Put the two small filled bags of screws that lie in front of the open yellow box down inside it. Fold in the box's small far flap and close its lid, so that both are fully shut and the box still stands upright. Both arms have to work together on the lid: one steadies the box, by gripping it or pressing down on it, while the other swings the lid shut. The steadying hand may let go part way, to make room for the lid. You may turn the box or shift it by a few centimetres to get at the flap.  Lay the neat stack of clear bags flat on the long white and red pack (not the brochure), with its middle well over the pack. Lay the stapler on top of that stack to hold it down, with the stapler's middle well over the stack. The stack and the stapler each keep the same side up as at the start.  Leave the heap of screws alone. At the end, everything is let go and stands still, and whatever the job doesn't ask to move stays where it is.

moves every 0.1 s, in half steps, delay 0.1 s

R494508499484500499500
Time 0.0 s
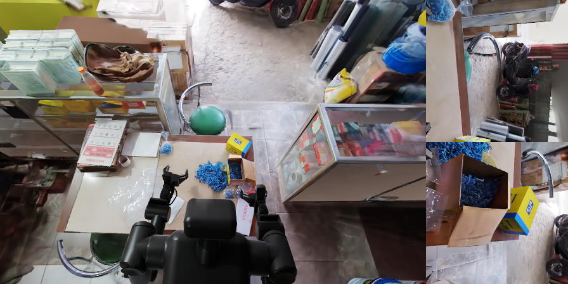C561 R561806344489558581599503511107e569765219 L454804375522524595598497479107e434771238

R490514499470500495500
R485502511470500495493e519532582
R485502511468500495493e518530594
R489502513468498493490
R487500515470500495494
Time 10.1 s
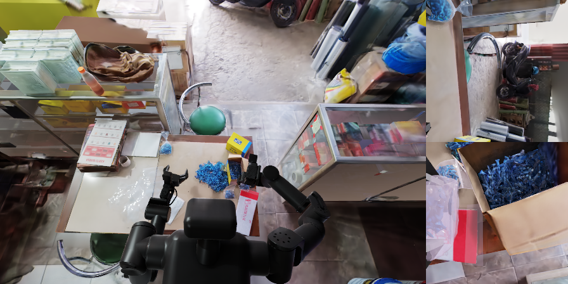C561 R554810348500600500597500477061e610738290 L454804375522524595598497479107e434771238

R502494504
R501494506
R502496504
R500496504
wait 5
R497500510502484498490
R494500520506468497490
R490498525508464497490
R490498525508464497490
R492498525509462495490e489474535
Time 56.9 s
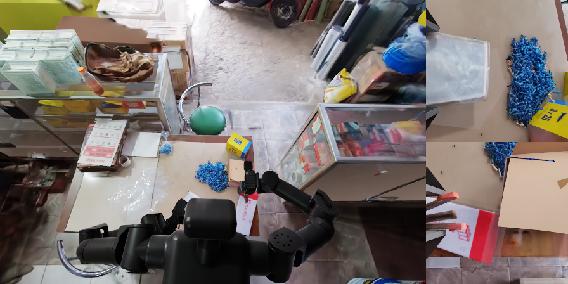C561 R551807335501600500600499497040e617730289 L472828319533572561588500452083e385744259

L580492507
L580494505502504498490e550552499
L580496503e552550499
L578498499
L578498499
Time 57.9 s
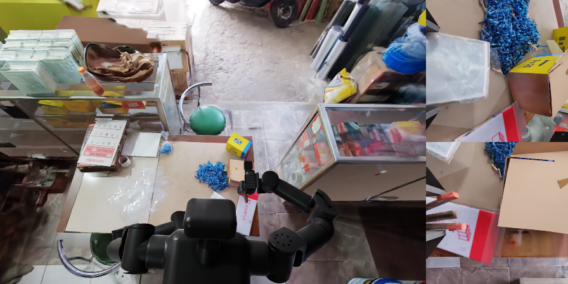C561 R551807335501600500600499497040e617730289 L509827319536571560586500449083e411765262

L579500493
L577500493e569526496
L579500491500504500490e571522494
L578504487
L576502487
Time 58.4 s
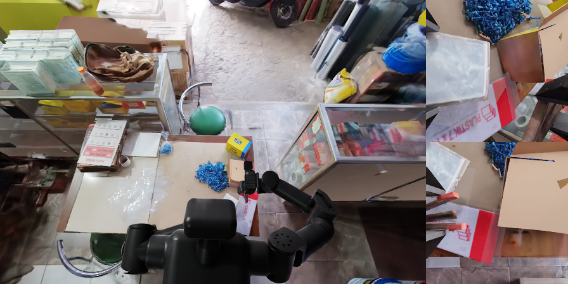C561 R551807335501600500600499497040e617730289 L530828316537571560585500447083e429771262

L578502487
L577500489500504498490
L577506489
L577510489
L571510488
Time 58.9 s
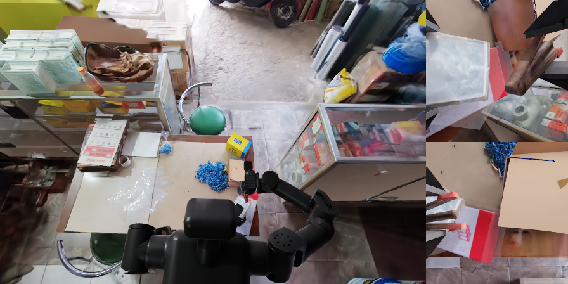C561 R551807335501600500600499497040e617730289 L546829314538571559584500446083e443773262

L549526492
L530546497500504500490e533496515
L514548497e518496518
L508534501
L506516501502500500522
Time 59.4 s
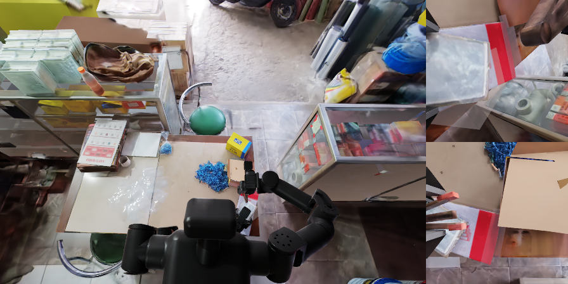C561 R551807335501600500600499497040e617730289 L555839312539571558583499445083e452773264

L504506500502500500522
L504498500500502500520
L502500498500502500507
hold
hold
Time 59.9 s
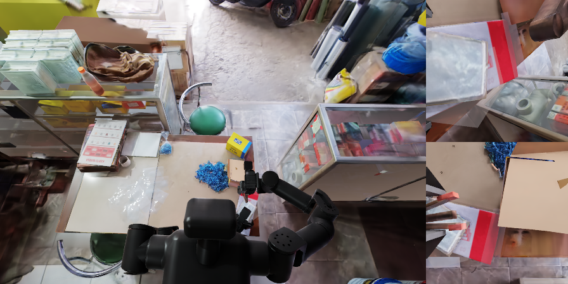C561 R551807335501600500600499497040e617730289 L555839312539571559583500445105e453773264

hold
hold
L496470502
L492438503
L481418514
L466420521
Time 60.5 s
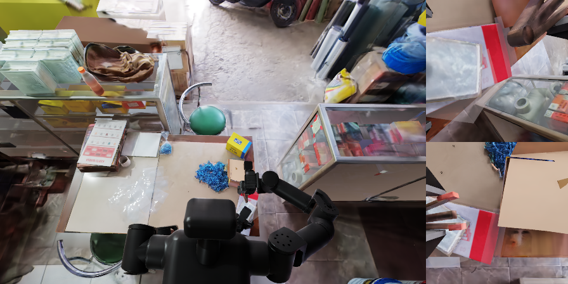C561 R551807335501600500600499497040e617730289 L553830312540571558583500444105e450773265

L474452518e470498519
L491482509e489498515
L498498502
hold
hold
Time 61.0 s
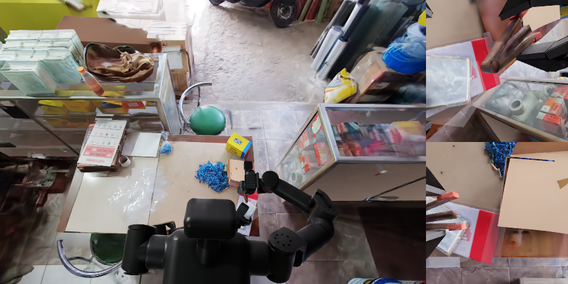C561 R551807335501600500600499497040e617730289 L550824314540571559583500444105e444773267

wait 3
L473492508
L444486515502498498500
L425484525504496498500
L453492514
Re503482508 L455492512502498500500
Re503480510 L443488513502500498500
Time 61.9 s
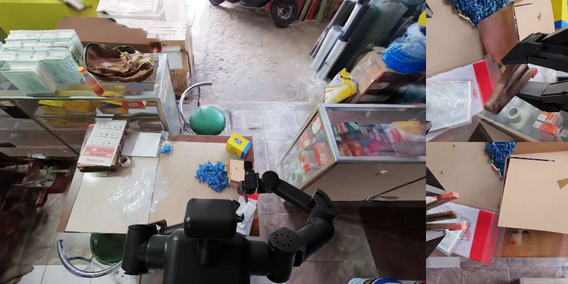C561 R551807335500600500600500497040e617730289 L537820318540569561584500446105e433772268

L428486520504498498500
L453492512
L455492508
L443488511500500498500
L426486521504498498500
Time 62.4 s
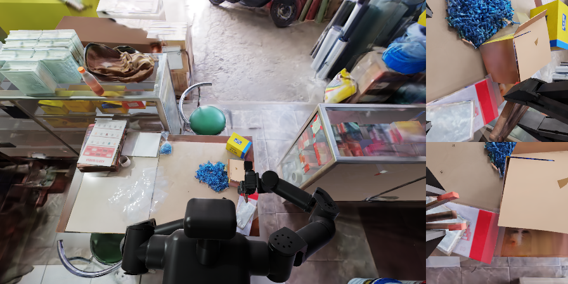C561 R551807335501600500600499497040e617728290 L525817321540567562584500446105e421769267

Re503482508 L453492512
R503510484500508502490e510486497 L453490510502498500500
R507520472500518500490 L445482513502498498500
R506530458498522500490 L428482520502496498500
R503522468498512500490 L455490510
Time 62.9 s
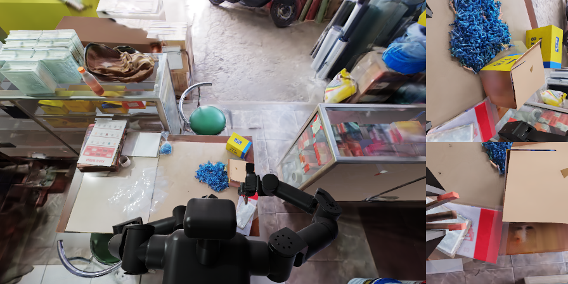C561 R552809333500600501599500488040e619726288 L510813326540565565585500448105e408763267

R503520468498512500490 L461478510504498498500
R503524466500518500490 L459460512506498497500
R502530456498522502490 L446452517506498497500
R501522468498514502490 L465470509
R503522468498512500490 L471464509504498498500e475482488
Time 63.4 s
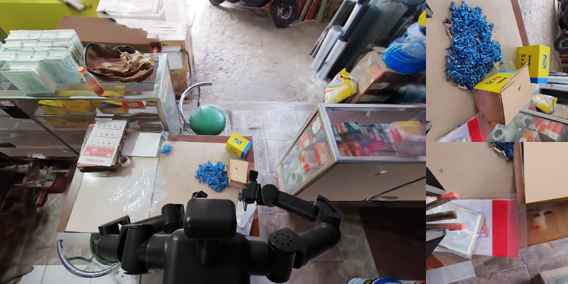C561 R553814325500600500596500474040e621728282 L499805329540561568586500450105e397755266

R503526466500518500490 L471448509506496497500e473478487
R504532454498522500490 L465438513506496497500
R501520466498512502490 L477464508
R500538474498508502490 L489486505
R502560480500512500490
